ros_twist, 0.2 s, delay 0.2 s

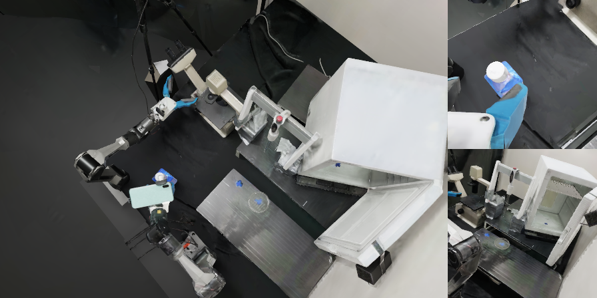R 93 344 82, 38 54 -75, 80 -61 -3, 86. Camera 198 68 1409, 15 15 -98, 71 -71 0

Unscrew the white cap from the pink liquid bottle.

twist: {linear: {x: -0.024, y: 0.015, z: -0.001}, angular: {x: 0.01, y: -0.02, z: 0.07}}
gripper: {position: 0.085}
